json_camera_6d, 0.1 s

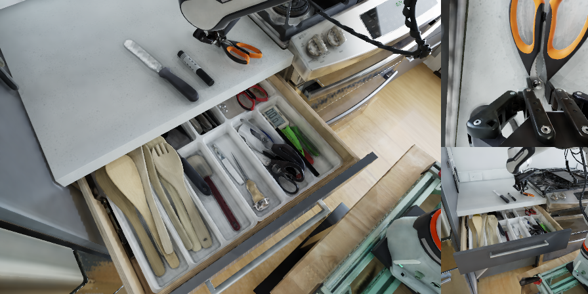R -2 -293 770, 17 26 95, -65 76 -9, 22. Camera 574, 0 -45 -89
{"arm": {"position": [-0.002, -0.293, 0.770], "rotation": [0.744, 0.597, -0.300, -0.646, 0.757, -0.095], "gripper": 0.022}}

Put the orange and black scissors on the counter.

{"arm": {"position": [-0.001, -0.292, 0.768], "rotation": [0.741, 0.599, -0.303, -0.649, 0.755, -0.095], "gripper": 0.004}}
